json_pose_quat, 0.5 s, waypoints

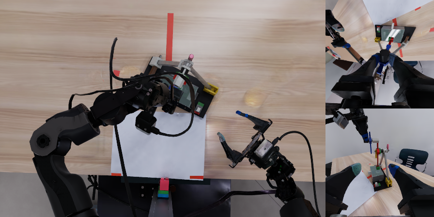R 260 -159 201, 62 77 14, 78 -63 0, 70. L 323 2 253, 7 -32 -94, 42 87 -27, 22. Camera 222 20 1209, 7 0 -100, 4 -100 0
{"right": {"position": [0.260, -0.159, 0.201], "rotation": [0.326, -0.592, -0.281, -0.681], "gripper": 0.070}, "left": {"position": [0.323, 0.002, 0.253], "rotation": [0.068, 0.209, 0.963, -0.153], "gripper": 0.022}}

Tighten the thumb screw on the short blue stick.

{"right": {"position": [0.260, -0.158, 0.201], "rotation": [0.320, -0.592, -0.286, -0.682]}, "left": {"position": [0.321, 0.003, 0.253], "rotation": [0.063, 0.208, 0.964, -0.155], "gripper": 0.040}}
